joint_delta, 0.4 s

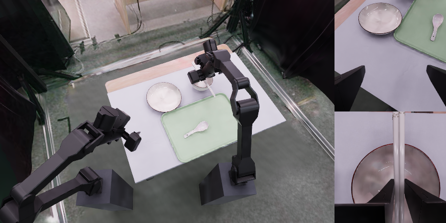R joints 9 127 109 -52 -4 -11, 502 -214 92, 32 13 -94, 36 -93 0, 9. L joints -42 49 46 -44 0 0, 190 136 197, 50 -46 -73, -67 -74 1, 86. Camera -145 6 939, 47 -3 -88, -6 -100 0

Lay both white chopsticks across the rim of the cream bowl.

R500498496503500500546 L500500500500500500501
